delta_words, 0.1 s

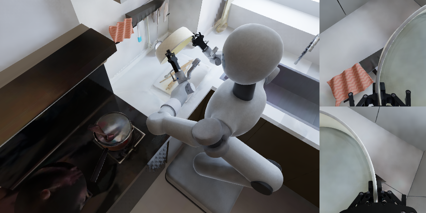R 218 817 1076, -71 -68 20, 66 -52 54, 6. L 56 806 907, -43 -51 74, 48 57 67, 4. Camera 1105, 0 84 54, 100 0 0

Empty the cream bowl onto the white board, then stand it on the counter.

R up 2 away 1 tipaway 0 close 6 L right 0 tipaway 0 close 4
